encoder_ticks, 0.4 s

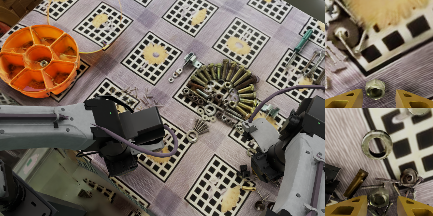R joints 5 126 97 -61 0 -63, 418 -196 24, 0 0 -100, 93 -38 0, 25. L joints -34 95 53 -48 0 -3, 224 84 22, 0 -1 -100, -50 -86 0, 28. Camera 154 -91 749, 29 23 -93, 61 -79 0
2100,3487,3150,1358,2051,1331,25,1667,3131,2651,1506,2053,2017,28

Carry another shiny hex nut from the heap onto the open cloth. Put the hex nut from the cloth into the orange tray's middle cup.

2101,3492,3138,1363,2055,1332,24,1674,3148,2650,1512,2054,2024,28
